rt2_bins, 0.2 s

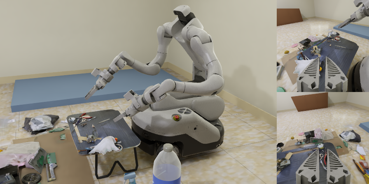R 631 -183 166, 69 -9 -71, -20 -98 -7, 32. L 529 200 150, 52 -57 -63, -74 -67 0, 24. Base. Camera 957 1652 872, -34 -88 -34, -93 36 0

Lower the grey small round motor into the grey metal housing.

0 145 132 120 123 133 128 184 144 127 122 135 130 113 205 128 128 128
